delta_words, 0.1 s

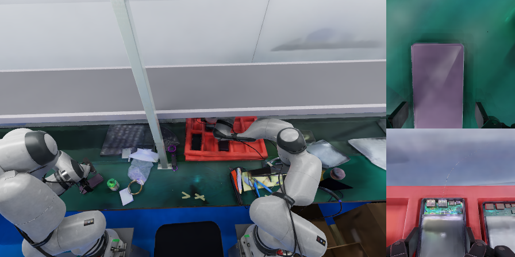R 115 1051 902, 4 84 54, 100 0 -7, 65. L -652 1091 426, 2 100 -1, 70 -3 -72, 89. Camera 1104, -1 78 62, 100 1 0

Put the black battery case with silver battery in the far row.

R close 40 L left 6 down 1 tipaway 1 cw 1 tipleft 1 open 1
